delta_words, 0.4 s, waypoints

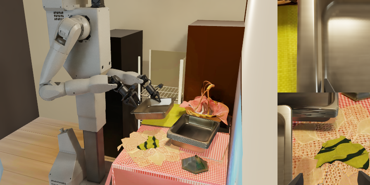R -11 659 1586, 71 61 -34, -44 1 -90, 59. L 164 770 1913, 62 72 -31, -39 -5 -92, 3. Base. Camera 900, 0 34 94, 100 0 0

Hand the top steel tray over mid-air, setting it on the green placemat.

R left 5 down 3 near 5 tipleft 1 open 1 L left 11 down 14 away 40 tipaway 1 ccw 4 tipleft 2 close 3 B500500500
